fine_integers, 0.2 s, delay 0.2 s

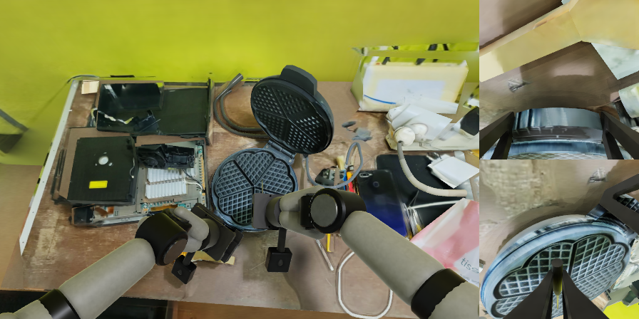R 515 37 75, 23 35 -91, -8 94 34, 8. L 482 131 36, 31 -20 -93, 54 84 0, 74. Camera 320 15 773, 41 11 -90, 7 -99 -9
51478,3696,7473,-578,28559,5115,754,48239,13123,3596,7788,26656,-1533,7417

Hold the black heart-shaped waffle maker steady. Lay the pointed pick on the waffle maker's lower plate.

51576,3793,6977,-688,28473,5157,0,48239,13122,3597,7786,26656,-1530,5762
